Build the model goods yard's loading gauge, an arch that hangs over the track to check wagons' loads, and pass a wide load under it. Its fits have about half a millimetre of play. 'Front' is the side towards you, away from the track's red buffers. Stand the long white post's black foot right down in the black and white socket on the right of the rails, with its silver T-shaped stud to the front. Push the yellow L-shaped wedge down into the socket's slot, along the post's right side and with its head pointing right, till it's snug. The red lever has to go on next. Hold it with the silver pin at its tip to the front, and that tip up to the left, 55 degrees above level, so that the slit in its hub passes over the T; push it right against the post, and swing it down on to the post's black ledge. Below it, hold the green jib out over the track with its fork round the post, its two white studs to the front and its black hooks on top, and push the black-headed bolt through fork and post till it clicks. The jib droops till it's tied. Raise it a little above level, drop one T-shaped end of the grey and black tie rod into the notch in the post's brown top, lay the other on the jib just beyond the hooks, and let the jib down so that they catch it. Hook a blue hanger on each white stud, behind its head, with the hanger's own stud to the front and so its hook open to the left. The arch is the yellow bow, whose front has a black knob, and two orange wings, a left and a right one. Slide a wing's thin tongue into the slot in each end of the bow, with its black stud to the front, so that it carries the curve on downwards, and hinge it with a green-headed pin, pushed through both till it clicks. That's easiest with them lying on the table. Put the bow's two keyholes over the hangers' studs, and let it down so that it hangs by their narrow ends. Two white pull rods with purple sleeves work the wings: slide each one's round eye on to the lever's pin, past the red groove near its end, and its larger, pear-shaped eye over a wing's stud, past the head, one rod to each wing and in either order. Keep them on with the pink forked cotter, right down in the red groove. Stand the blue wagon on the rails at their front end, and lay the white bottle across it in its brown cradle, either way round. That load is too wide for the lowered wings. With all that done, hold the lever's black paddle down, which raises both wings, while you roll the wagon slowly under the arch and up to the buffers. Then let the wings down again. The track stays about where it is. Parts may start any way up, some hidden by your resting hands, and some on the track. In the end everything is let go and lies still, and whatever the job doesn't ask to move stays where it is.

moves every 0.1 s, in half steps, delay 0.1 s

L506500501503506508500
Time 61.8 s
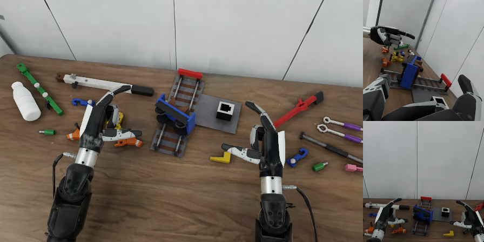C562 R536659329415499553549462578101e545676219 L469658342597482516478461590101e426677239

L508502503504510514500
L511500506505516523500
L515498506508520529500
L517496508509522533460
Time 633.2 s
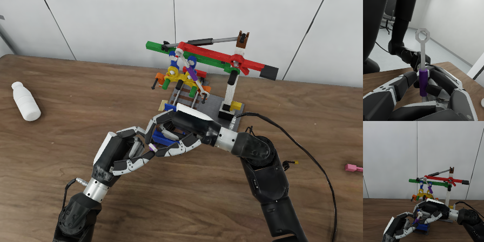C562 R485643311422516439438461569019e556657253 L485648312591461485500465594011e431680221

R505500503
R511498508
R518496516
R523494517
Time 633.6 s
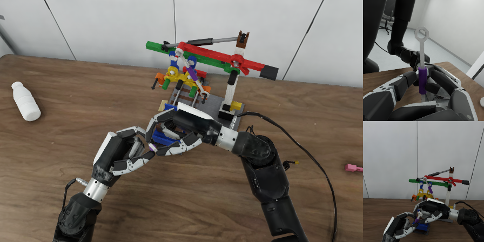C562 R486643312422515439439461569020e556656254 L485648312591461485500465594011e431680221

R525494519
R518496514
R513498508
R513498506
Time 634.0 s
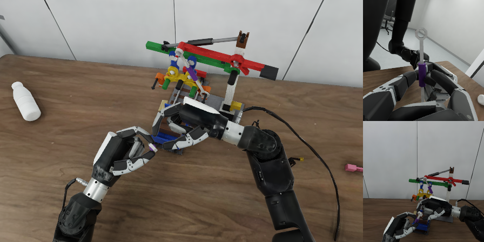C562 R489643315422515439439461569020e557654256 L485648312591461485500465594011e431680221

R513496508
R516496510
R516496510e516484510
R511498506e515486508
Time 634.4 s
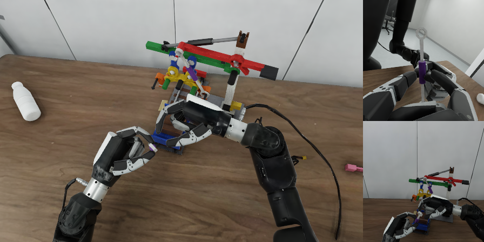C562 R491642316422514439439461569021e557653258 L485648312591461485500465594011e431680221

R507502503
hold
hold
hold
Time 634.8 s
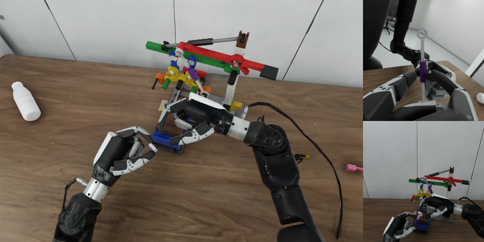C562 R492642317422515439439461569021e560652258 L485648312591461485500465594011e431680221

R514500496503508495500 L480492489494500499492
R527502492507514493500 L460482477486498498492
R544504484512520488500 L446470477486492500492
R554510480514526484500 L441468484486488504492
R559508477516528484500 L459464512497484507492
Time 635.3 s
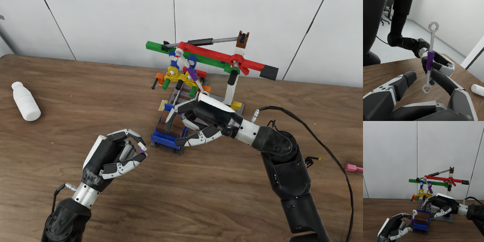C562 R497641316417524449444459572021e565653253 L479644309591459491498474597011e427680219

R559508475516528484500 L477464538506480511492e404486552
R560508481516528484500 L502474556510480515492e420482576
R559508485516528484500 L517482562513482520492
R539506490509518491500 L518486540508490511492
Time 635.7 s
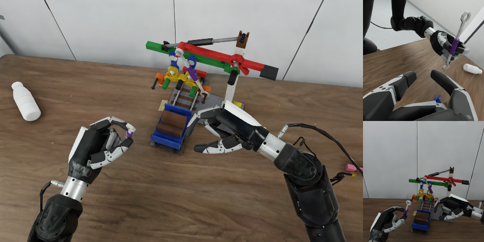C562 R509641313413538469454456577021e575656241 L474640318594465506484472595011e416678226

R540504494509518491500 L515500544499490508492e457476565
R549506503512524486500 L512520557492486511492
R541504502509518491500 L511518545495492511492
R539504502509518491500 L515516544495492511492
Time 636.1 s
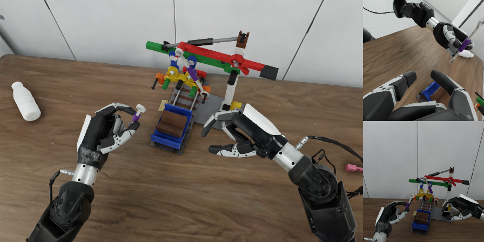C562 R517641313413547485461453579021e580657234 L476641328594470516476474593011e411675239

R543506506510522488500 L514522557491486507492
R539502502509518491500 L516520552493490509492
R543504504508520489500 L524506553499490508492e513474563
R547504505512522486500 L529498562503486506492
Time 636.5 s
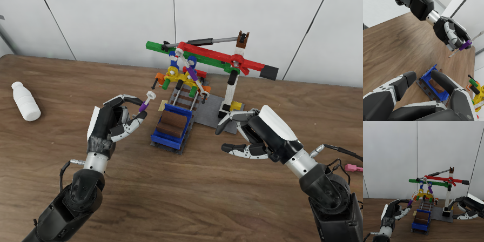C562 R525642314416554501468450580021e584657229 L479646338594476526469478592011e411670250

R541504502511518490500 L530492554505488503492
R547504503510520488500 L536488553505490503492
R555506506512526486500 L535490560507490503492e533468562
R564504509516530484500 L528490553504494501492e517464560
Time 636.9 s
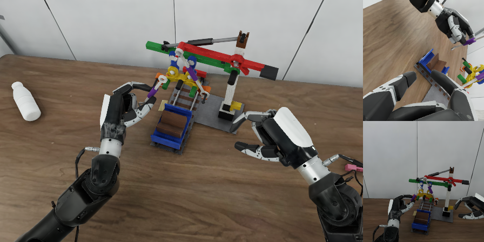C562 R535642316423561519476445580021e585657223 L484646349591478534461475589011e417667259

R562506507516530484500 L522490541
R559506506514530486500 L509490523
R561506505514530486500 L501494510
R561506505514528486500 Le488486516
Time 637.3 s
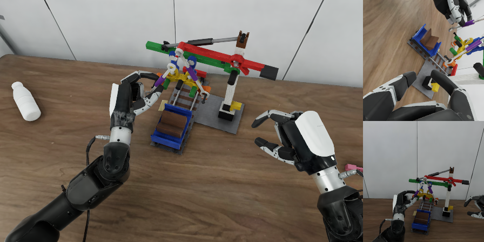C562 R545642317435565539484438577021e586658218 L487645354592479534461474588011e419663265

R562506507516528486500 Le484484516
R565506515516530484500e481518482 L498496502
R568506523514532484500e477520491 L496496503
R565504529514530488500 L496500503
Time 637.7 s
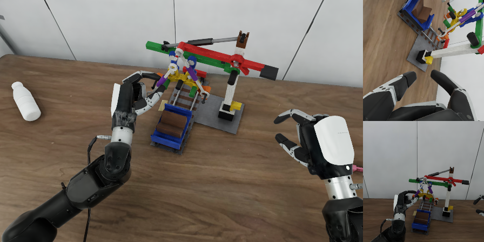C562 R559641320456566560491430571021e584661214 L488645354592479533462474589011e418661267

R561504532514528488500 L496500501
R540506523507518493500 Le488486512
R531506520505514495500 Le488486514
R531500520509516493500e478514513
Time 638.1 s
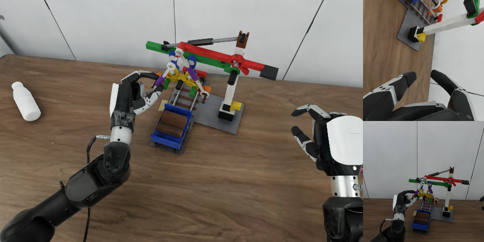C562 R567642324468565570496426567021e582663214 L487645354592478534461474588011e417661268

R531502520507514495500e476514514
R525502517506512497500
R516500512504508497500
R511498508504506497500
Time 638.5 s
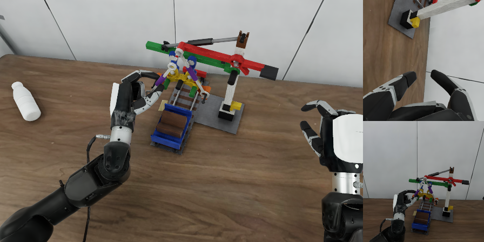C562 R573643327478563575498423564021e579664216 L487645354592478533462474588011e416660268

R515500508506506497500
R516502510504506497500
R516504510502508498500 Le493490509
R514500510503508495500e483508510 Le493490509
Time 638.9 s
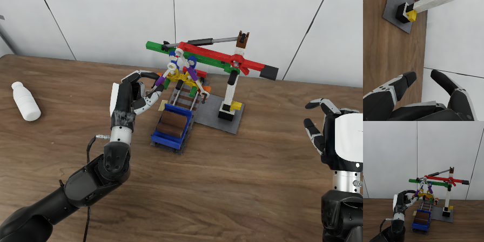C562 R575643328482561577499421562021e578665217 L487645354592478534461474588011e416660269

R511498508504506497500e483508509
R509500505
hold
hold
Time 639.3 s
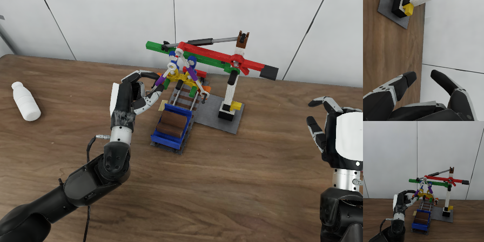C562 R577643330485560579500421561021e576665219 L487645354592478533461474588011e415659270

hold
hold
L503500506502500498492
L507500509502502498492
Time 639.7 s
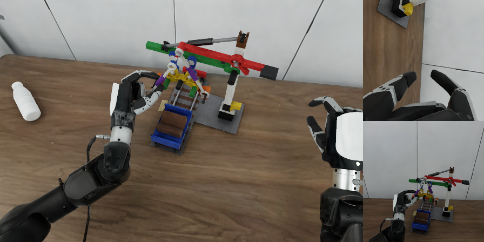C562 R577642330486560579500420561021e576666219 L487644355591477534461473588011e415658270

L508502513502504498492
L510500513
L509500507
L508498501
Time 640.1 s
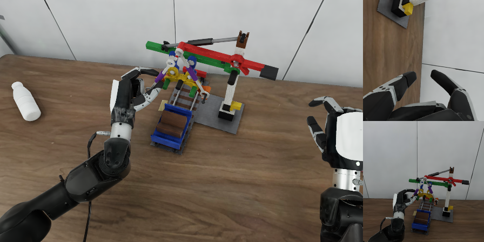C562 R577642330486560579500420561021e576666219 L487645357591477533461473588011e416658271

L508496497
L506498497
L506498497
L506500497
hold
